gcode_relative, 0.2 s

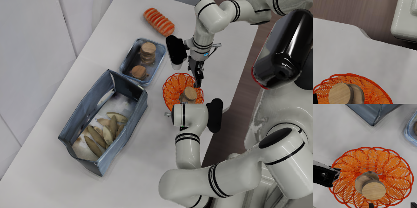R 289 -164 123, 8 -7 -99, 59 -80 10, 60. L 272 -49 39, 13 -45 -88, -25 85 -47, 6. Camera 98 595 1227, 20 -47 -86, -92 -39 0

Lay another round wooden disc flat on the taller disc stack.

T1 G91 G1 X-15.5 Y7.9 Z-0.4 A-0.9 B2.3 C1.2 S60.7
T2 G91 G1 X0.0 Y0.0 Z0.0 A0.0 B0.0 C0.0 S0.0
